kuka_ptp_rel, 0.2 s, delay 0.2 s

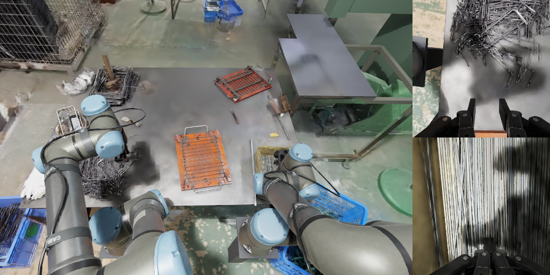R joints -88 -71 -157 -41 91 5, 237 -405 12, 5 -1 -100, -6 -100 0, 2. L joints -62 -54 -133 -84 89 -72, 275 271 194, 1 0 -100, 99 16 1, 36. Camera -166 -45 980, 57 -2 -82, 0 -100 2

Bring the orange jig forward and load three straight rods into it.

R: PTP_REL {A1 0.01, A2 3.47, A3 1.45, A4 -4.86, A5 -0.01, A6 0.01}
R: GRIP(0.2)
L: GRIP(35.9)
